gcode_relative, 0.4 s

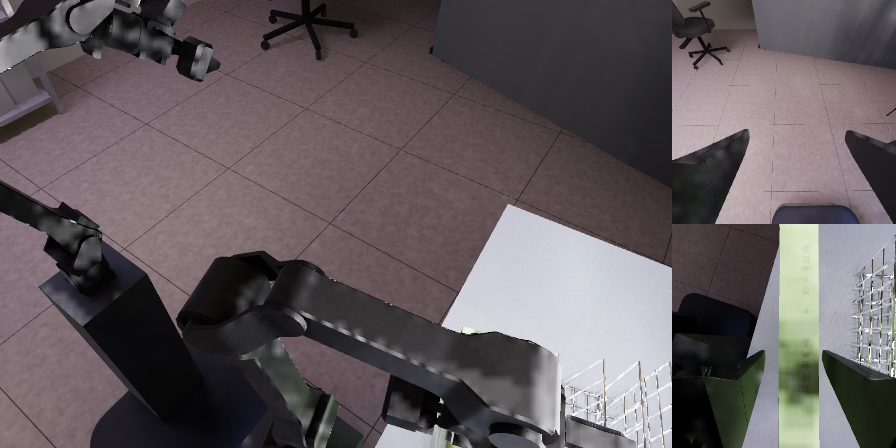R 116 -422 146, 34 14 -93, 33 -95 -2, 53. L 352 245 296, 79 -1 -61, -2 -100 0, 86. Camera -129 -412 721, 53 39 -75, 59 -81 0

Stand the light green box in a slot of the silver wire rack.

T1 G91 G1 X-0.1 Y0.0 Z-6.8 A0.0 B0.0 C0.0 S52.7
